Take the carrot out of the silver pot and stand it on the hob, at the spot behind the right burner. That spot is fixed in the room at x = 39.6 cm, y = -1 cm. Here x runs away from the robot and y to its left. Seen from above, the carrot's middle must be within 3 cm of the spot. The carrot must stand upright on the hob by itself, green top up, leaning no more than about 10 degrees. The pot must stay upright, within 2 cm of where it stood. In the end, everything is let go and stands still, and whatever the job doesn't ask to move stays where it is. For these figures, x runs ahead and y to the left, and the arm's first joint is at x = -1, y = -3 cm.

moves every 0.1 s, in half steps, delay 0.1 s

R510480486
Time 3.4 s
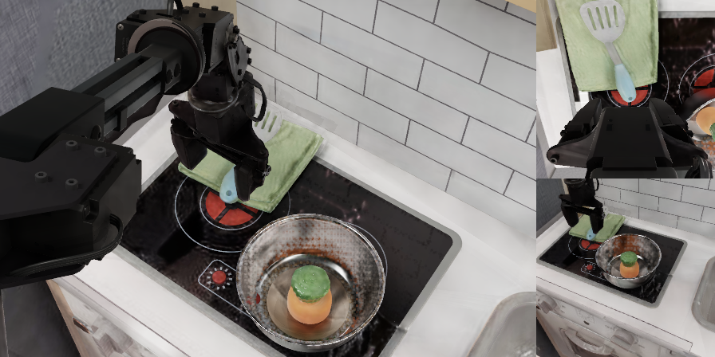C554 R491635350500600496419502559051

R524460474506502497500
R534456458508502497500
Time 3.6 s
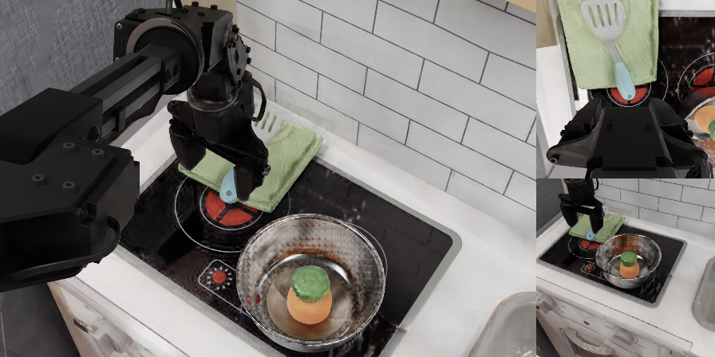C554 R491634349500600496418502558051

R549462448508504497500
R551476448508506497500
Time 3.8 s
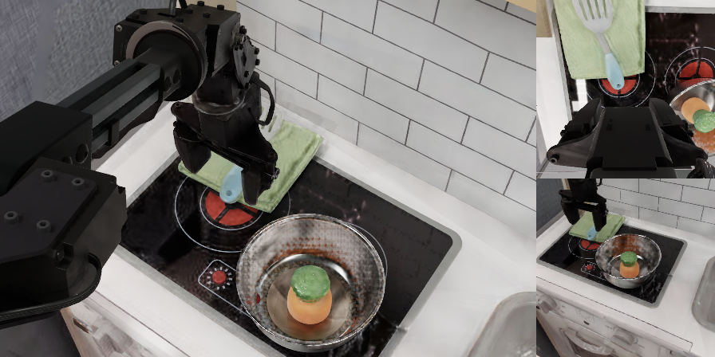C554 R493630345501600498418502557051

R549484448508506497500
R544490455510506497500
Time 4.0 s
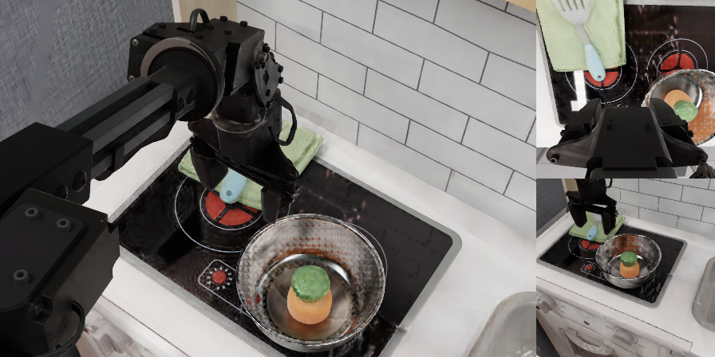C554 R497629339501600498418502557051

R542492459510506497500
R539496464510506497500
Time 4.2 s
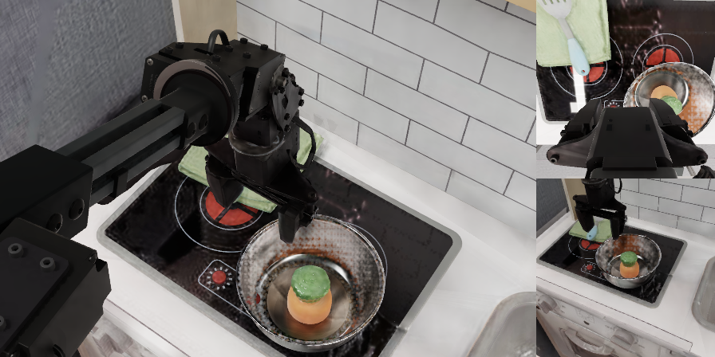C554 R500628335501600500418501557051

R535498466508506497500
R530500469508504497500
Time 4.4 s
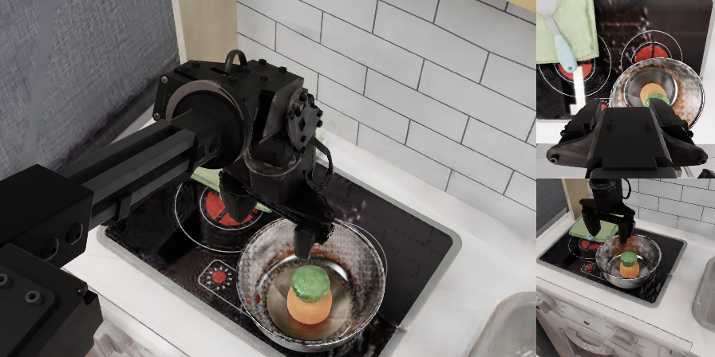C554 R503628331502600502418500557051

R529500475508506497500
R522498485508506497500
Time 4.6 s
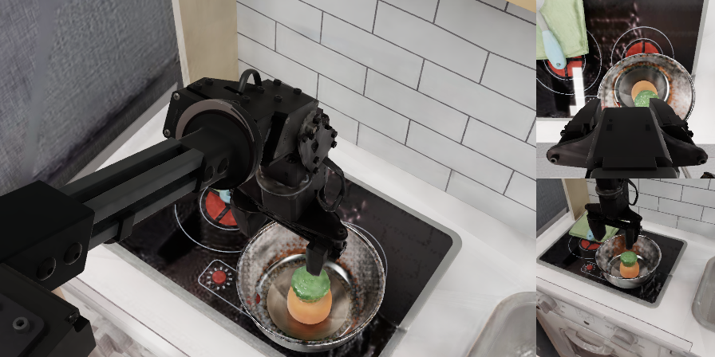C554 R505629328502600503418500557051

R519500489506504497500
R516502487
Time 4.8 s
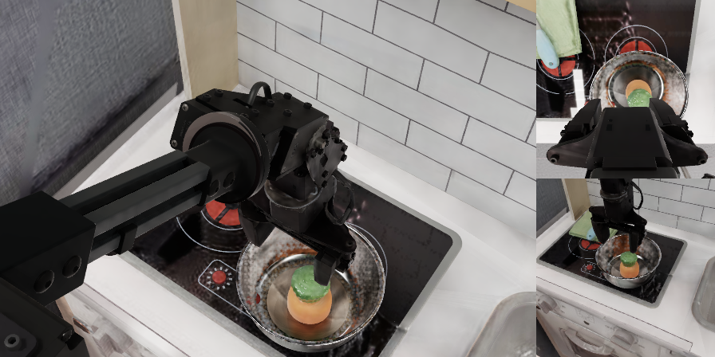C554 R506629327502600504418499557051

R516502487
R515500494
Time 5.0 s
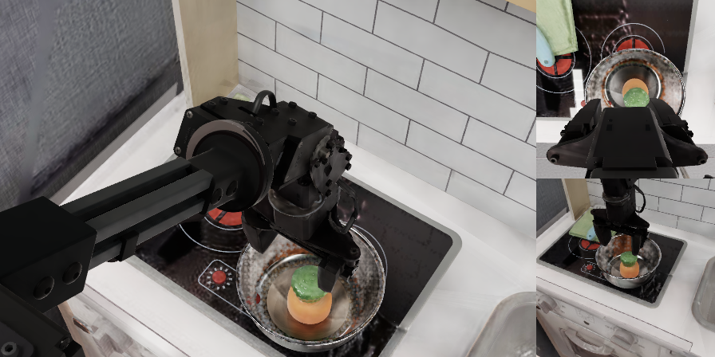C554 R507630325502600504418499557051

R515502494
R513506494
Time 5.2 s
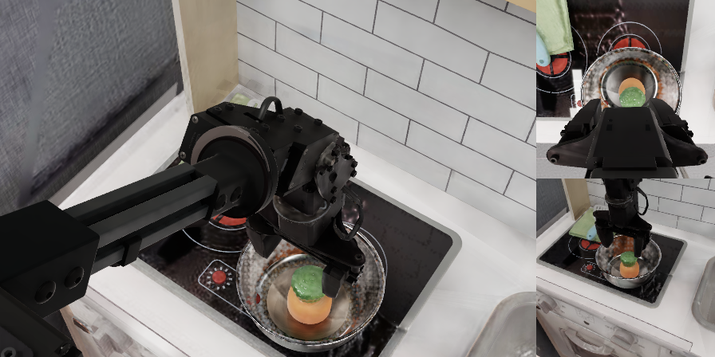C554 R508630325502600505418499557051

R513508492
R512504496
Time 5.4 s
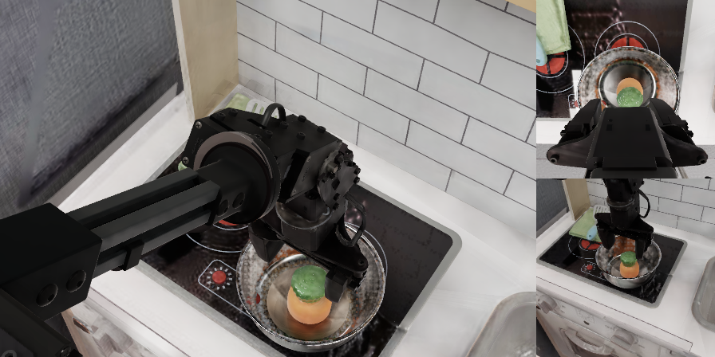C554 R508631324503600505418499557051

R510500498
R508498501
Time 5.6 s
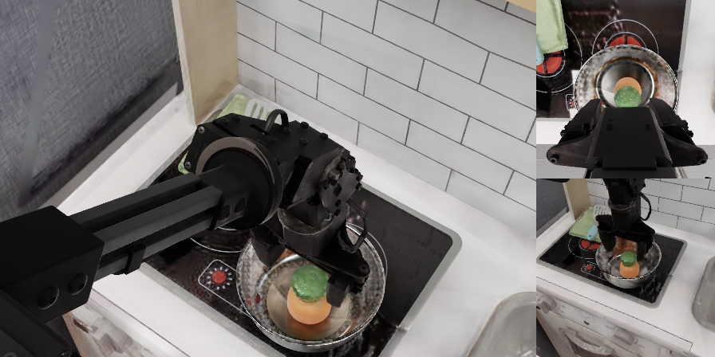C554 R509631323503600505418499557051

R508498501
R507498503
R507498503
R507498503
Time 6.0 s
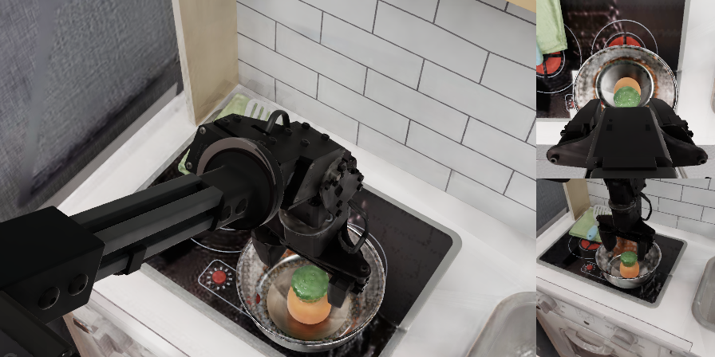C554 R509631323503600505418499558051

R504500499
hold
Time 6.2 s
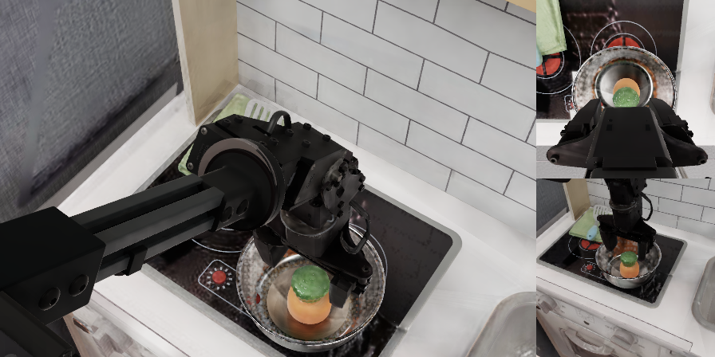C554 R509631323503600506418499558051

hold
hold
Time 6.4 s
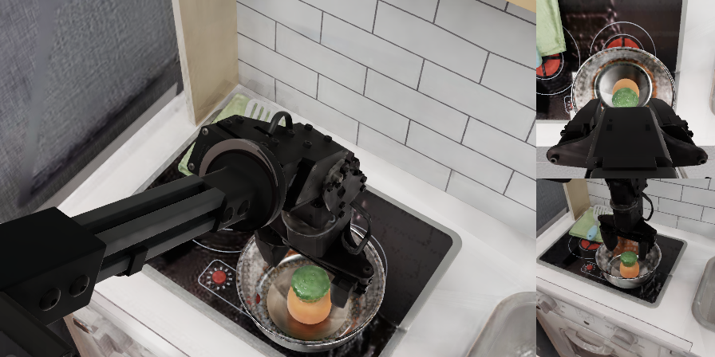C554 R510631323503600506419499558051

R502516500
R502530500
R498536498
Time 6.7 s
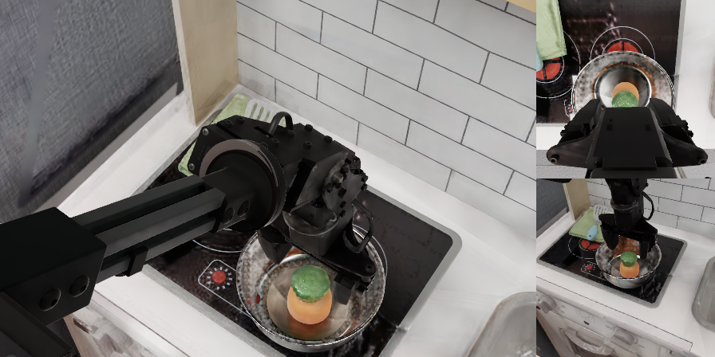C554 R510632324505600508419499558051

R495532497
R495524497
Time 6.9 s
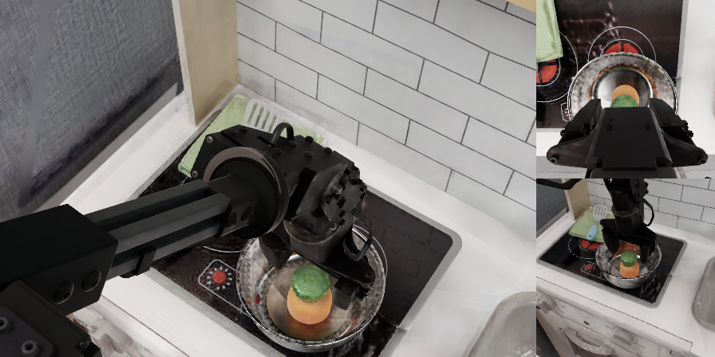C554 R510634324505600508419499559051

R497520494
R497514496496500503460
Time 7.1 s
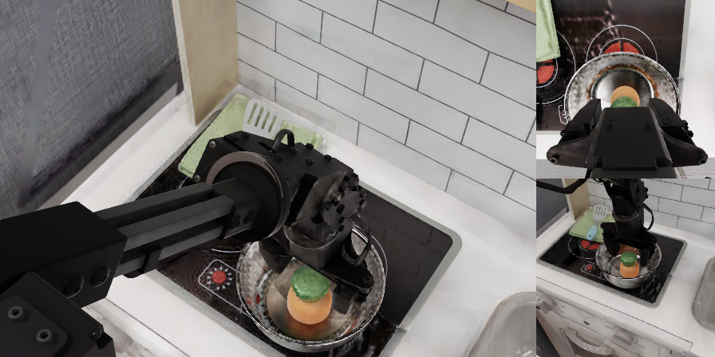C554 R510636324505600508419499559051

R497508496496500503460
R497506496498500502462
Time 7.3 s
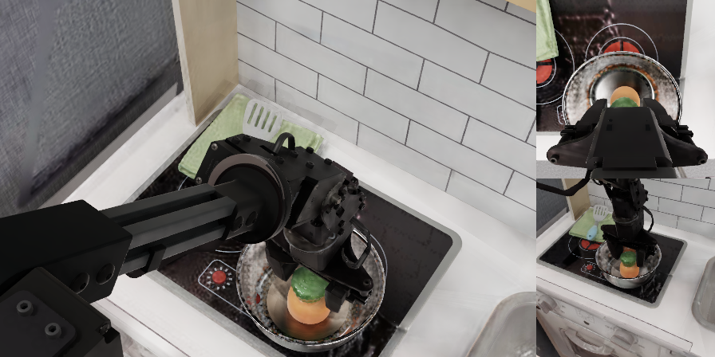C554 R510637324505600508419499559034

R498506498498500502471
R497506496498498502472
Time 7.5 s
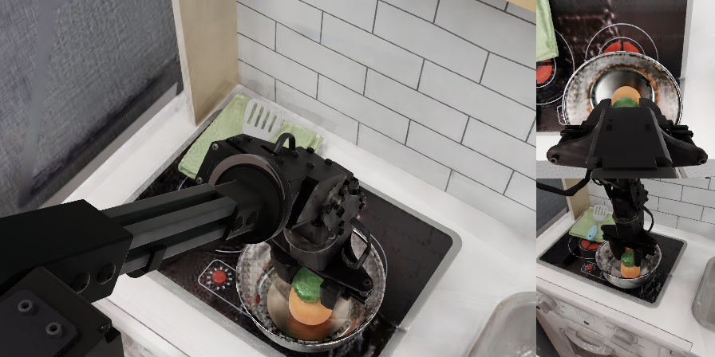C554 R510637324505600508419499559029

R497504496498500500472
R497490496
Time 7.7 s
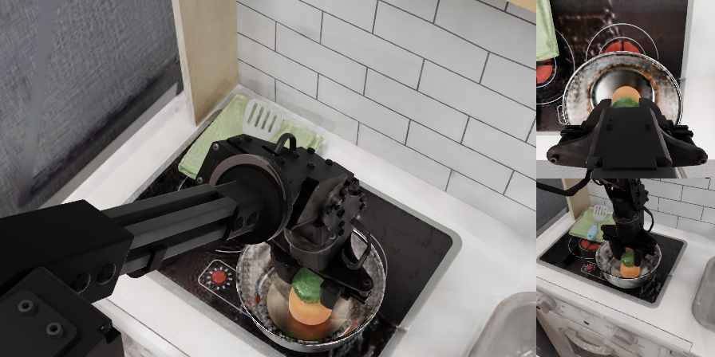C554 R510637324504600508419499558029

R498474498
R501450504
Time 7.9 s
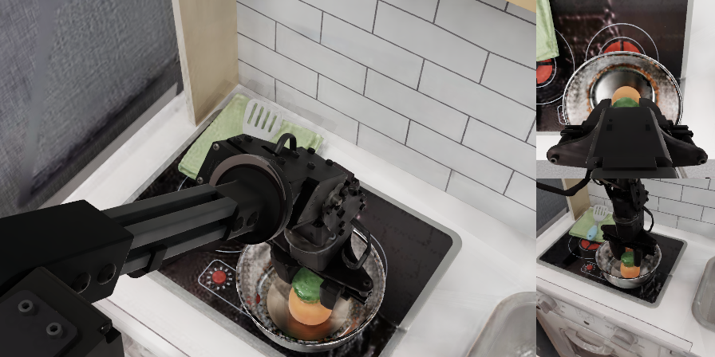C554 R510637324503600507419499559029

R503436510
R514424528
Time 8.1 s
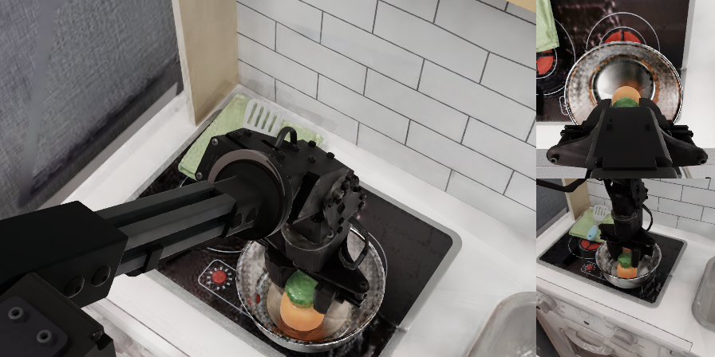C554 R509634323500600504419498559029

R518426540
R512454526
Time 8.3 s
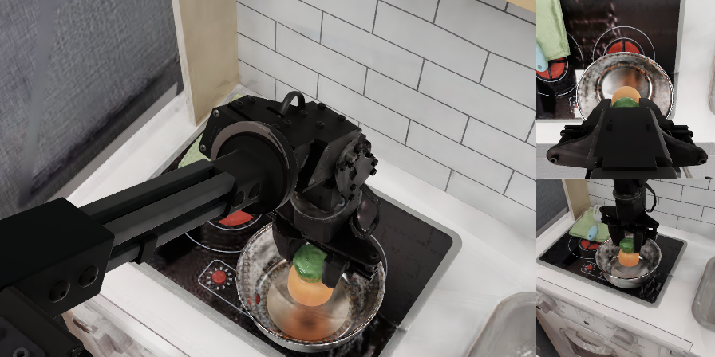C554 R511627326501600505420498560029

R502482510
R496494501
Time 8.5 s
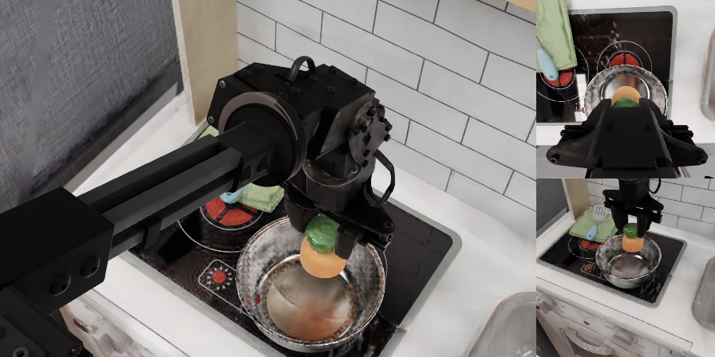C554 R512623328502600507420498560029

R496494503
R498496500
R498494500
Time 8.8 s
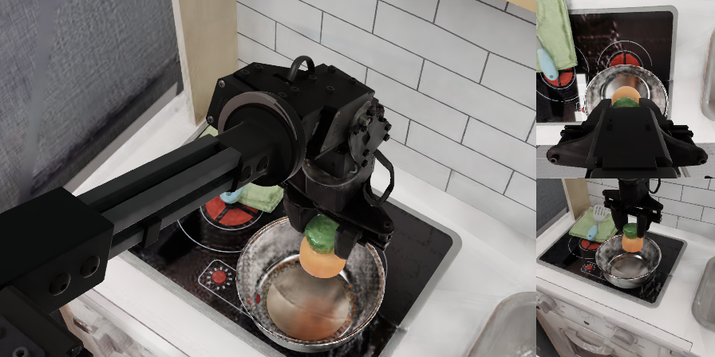C554 R512623328502600507420498560028

R498494502
hold
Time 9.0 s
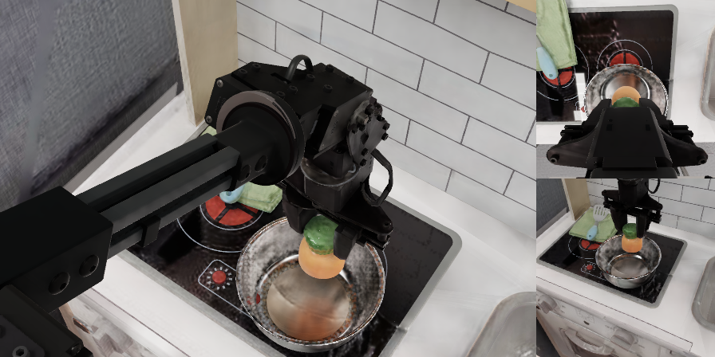C554 R512623328502600506420498560028

hold
hold
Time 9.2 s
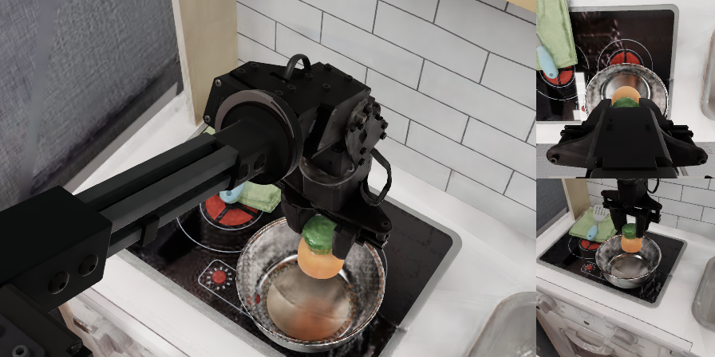C554 R512623328502600506420498559028

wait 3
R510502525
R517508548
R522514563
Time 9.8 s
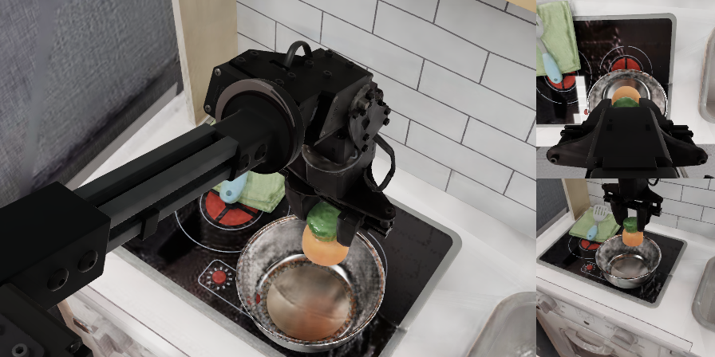C554 R513621331504600508420498560020

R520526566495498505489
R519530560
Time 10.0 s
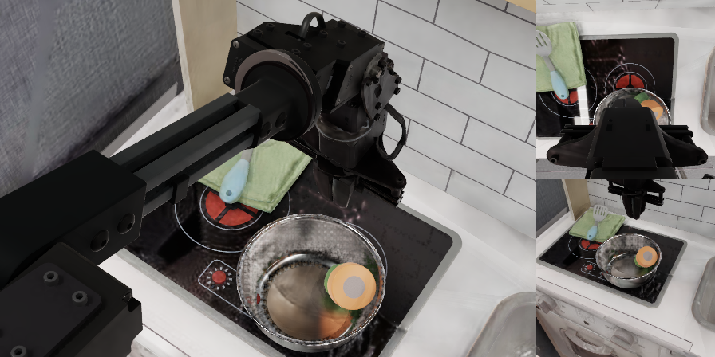C554 R516621338504600509420498560000

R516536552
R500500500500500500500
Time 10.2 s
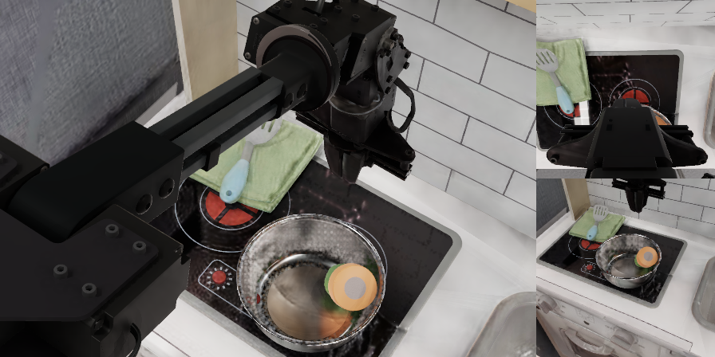C554 R518623344504600508419498559000

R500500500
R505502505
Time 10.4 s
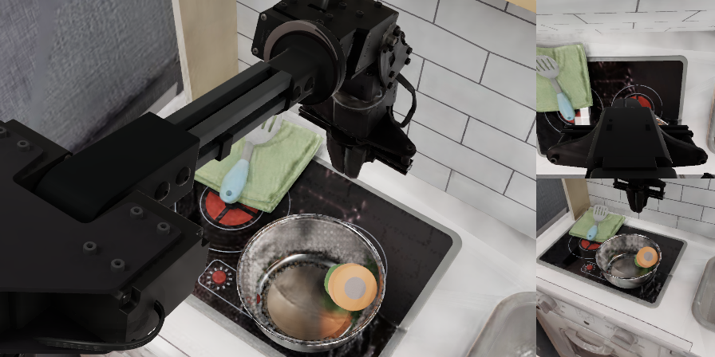C554 R518623345503600508419498559000

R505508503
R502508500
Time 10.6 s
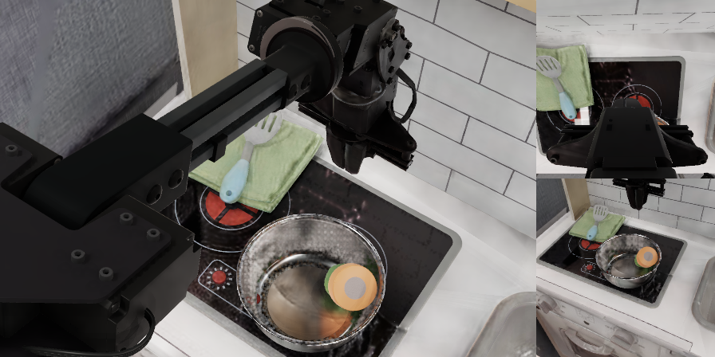C554 R518622345504599509419498559000

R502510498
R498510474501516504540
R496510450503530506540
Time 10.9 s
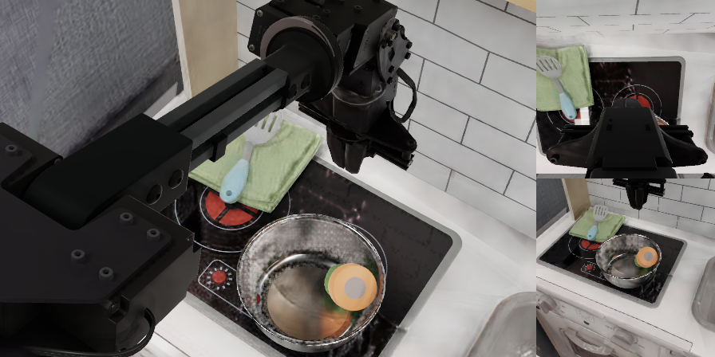C554 R518623345504600509420498560005

R493506438505536505535
R499492439509538503516
